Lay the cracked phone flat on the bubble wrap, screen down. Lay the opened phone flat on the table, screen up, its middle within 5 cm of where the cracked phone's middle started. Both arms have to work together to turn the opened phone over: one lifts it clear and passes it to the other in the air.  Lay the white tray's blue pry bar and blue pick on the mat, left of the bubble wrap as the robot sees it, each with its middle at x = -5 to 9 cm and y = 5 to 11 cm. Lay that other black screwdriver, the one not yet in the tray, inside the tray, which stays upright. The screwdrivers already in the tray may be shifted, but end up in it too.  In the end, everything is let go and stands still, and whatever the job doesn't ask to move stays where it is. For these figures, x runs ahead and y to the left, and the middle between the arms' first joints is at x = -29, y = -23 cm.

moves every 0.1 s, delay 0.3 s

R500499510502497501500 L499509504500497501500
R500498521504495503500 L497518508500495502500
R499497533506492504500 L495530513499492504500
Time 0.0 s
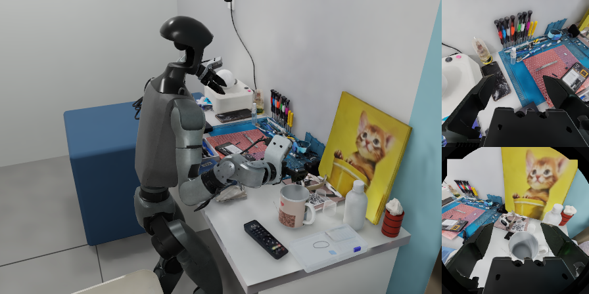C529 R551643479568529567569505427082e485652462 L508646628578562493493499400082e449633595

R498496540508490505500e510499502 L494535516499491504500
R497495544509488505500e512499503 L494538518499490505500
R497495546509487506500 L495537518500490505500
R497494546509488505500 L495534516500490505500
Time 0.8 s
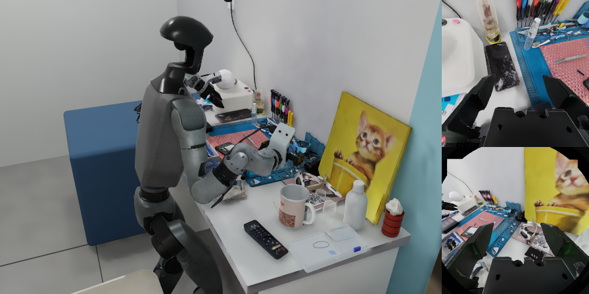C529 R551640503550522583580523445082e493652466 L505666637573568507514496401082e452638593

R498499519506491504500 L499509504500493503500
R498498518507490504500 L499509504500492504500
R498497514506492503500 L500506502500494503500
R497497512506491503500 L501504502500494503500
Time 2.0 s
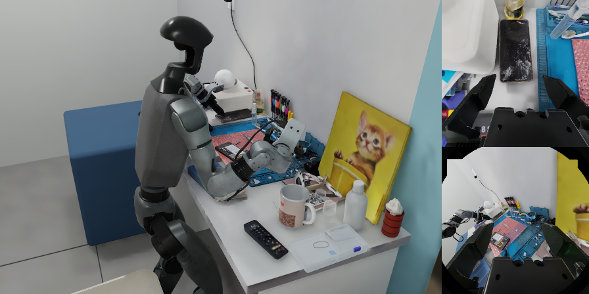C529 R550640518523509597586545475082e501651472 L504676642559577524541498409082e456642591

R498495507506492502500
R497495508507492502500
R498495506505494501500 L503499500
R498494504503496500500 L503499500
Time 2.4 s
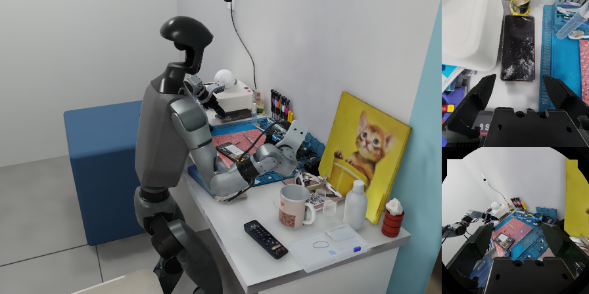C529 R550640520514503599586549487082e503650471 L503677642556578527545498411082e457642591

R499494502 L502499499
R499494502
R499495502
R499495502
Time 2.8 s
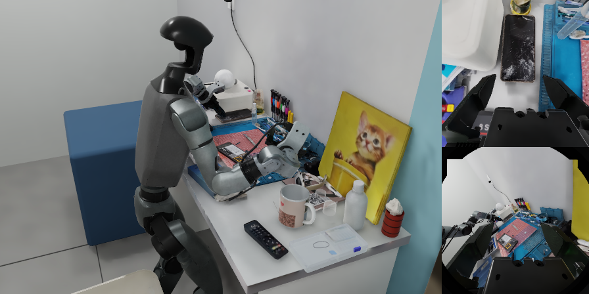C529 R550640521511501599586551490082e504650471 L504677642556578527545499411082e457642591

R499496501
R499498501
hold
hold
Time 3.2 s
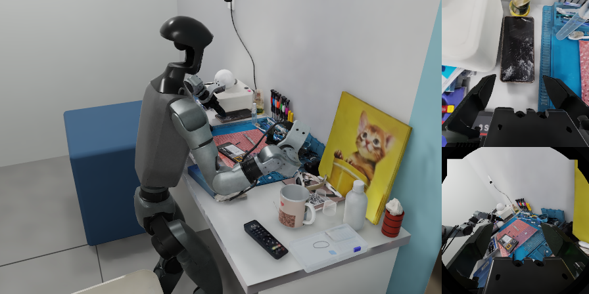C529 R550639521510500600586550492082e504650471 L504677642556578527545499411082e457642591

hold
L502503502
L503505503
L504508504
L504509505500501500500
L504509504
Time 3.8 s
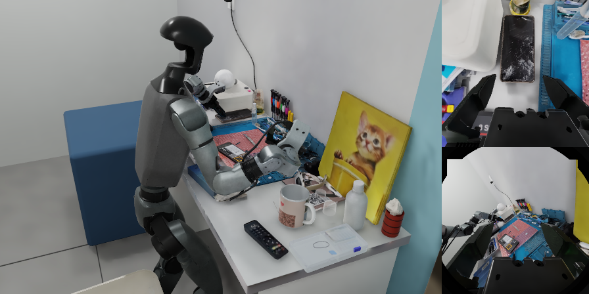C529 R550638521509500600586550492082e504650471 L504677643556578527545499411082e458642591

L503508503
L502507502
L502507501
L502507501
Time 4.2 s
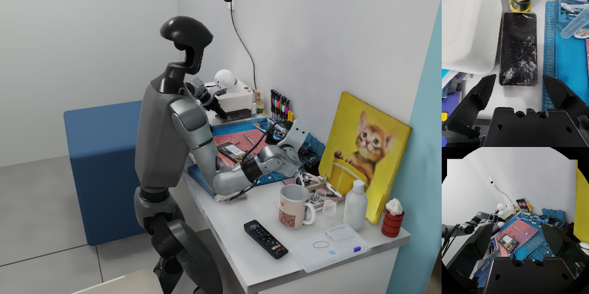C529 R550638521509500600586550492082e504650471 L505680644556578527544499410082e460642591

L503506501
L503506501
L502506500
L502503500
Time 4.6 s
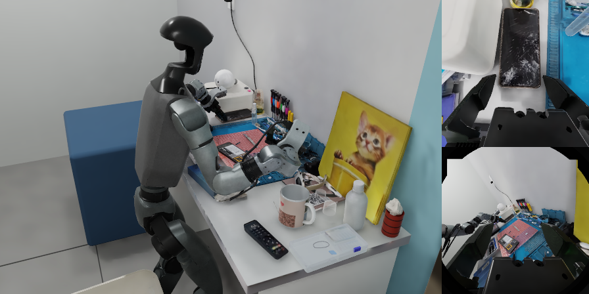C529 R550638521509500600586550492082e504650471 L506683644556578527544499410082e461642591

L502501500
hold
hold
hold
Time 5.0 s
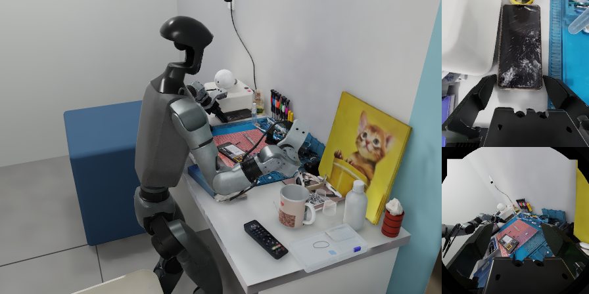C529 R550638521509500600586550492082e504650471 L506684644556578527544499410082e462642591

hold
hold
L500500500500500500472
L500500500500500500472
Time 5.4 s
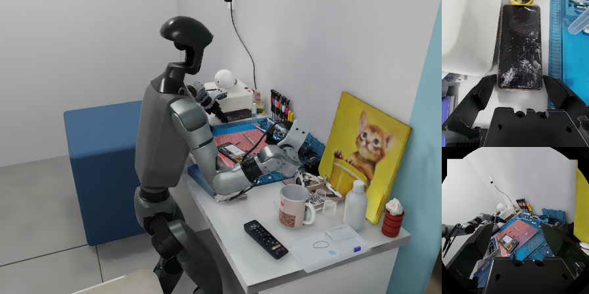C529 R550638521509500600586550492082e504650471 L506684644556578527544499410082e462642591

L500500500500500500479
L500500500500500500479
L500500500500500500479
L498491496
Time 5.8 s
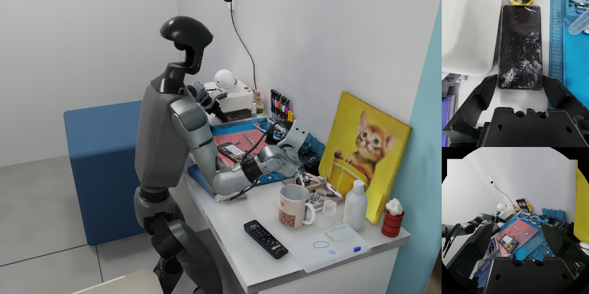C529 R550638521509500600586550492082e504650471 L506684644556578527544500410076e461642591

L496482493500500499490
L496471489501500493490
L501463488502500486490
L504458488505500479490
Re499498493 L504458490506500475490
Re499497492 L503459490506499473490
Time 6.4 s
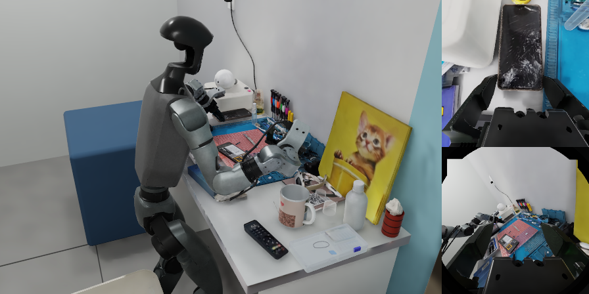C529 R550638521509500600586550492082e504650471 L503680640557577527545498411076e456645588

L502457493507499473490
L501457492508499473490
R501501498 L499458492508499473490
R501501498 L498459490508499473490
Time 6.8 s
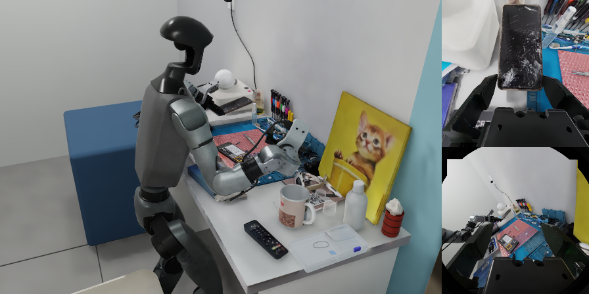C529 R549638522509499600586550493082e504649470 L503670636575559530545488411076e450650582

L497459491508499474490
R498498509501499501500 L497460490508500474490
R495496519503498503500 L496461489508500474490
R491493531504496505500 L497462486507500475490
